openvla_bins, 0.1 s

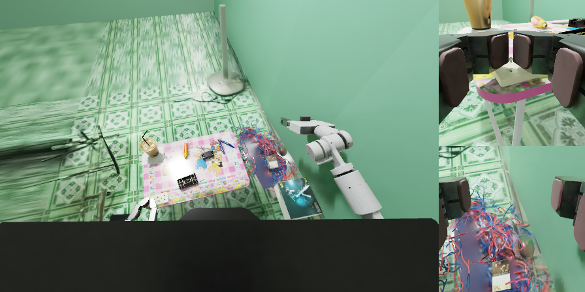R 421 -149 1036, 0 -29 96, 100 1 1, 101. L -349 272 913, 16 -79 59, 98 16 -5, 15. Base. Camera 958, 0 -51 -86

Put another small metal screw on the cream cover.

128 128 128 128 128 128 255 128 128 129 128 128 128 77 128 128 128
